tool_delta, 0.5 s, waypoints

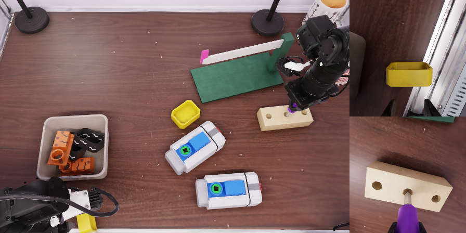R 312 622 327, 1 100 0, 92 0 39, 22. L -224 625 58, 25 97 8, 31 0 -95, 32. Camera 723, 0 90 43, 100 0 0

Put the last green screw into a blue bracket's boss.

R503500509500497500478 L500500500500500500499
